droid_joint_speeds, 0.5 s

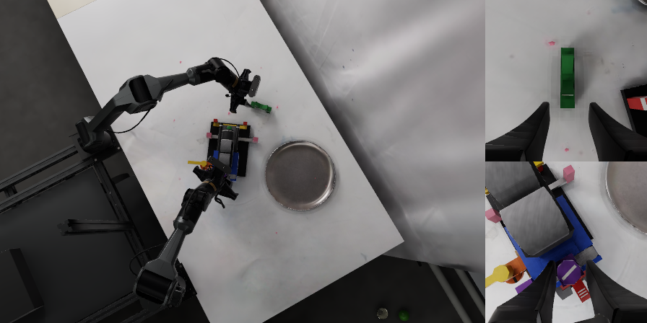R joints 40 98 -64 -11 34 21, 333 -49 141, 46 23 -86, 45 -89 1, 30. L joints -5 139 -115 -28 52 56, 554 165 65, 34 -37 -86, -74 -67 0, 39. Camera 310 -223 1442, 8 14 -99, 88 -48 0

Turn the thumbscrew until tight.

[-0.34, 0.07, -0.08, 1.06, 0.22, -1.88, 0.70, 0.00, 0.00, 0.00, 0.00, 0.00, 0.00, 0.60]
